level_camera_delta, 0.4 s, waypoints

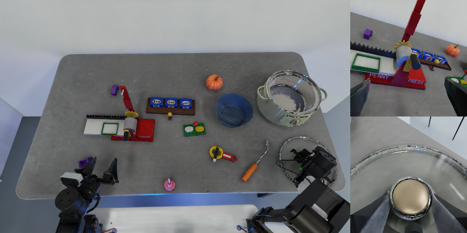R 569 864 258, 58 64 50, 66 0 -75, 46. L -250 751 219, 26 23 94, 91 -37 -17, 88. Camera 914, 0 88 47, 100 0 0

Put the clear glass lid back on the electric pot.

R500490500500501500454 L500500500500500500501
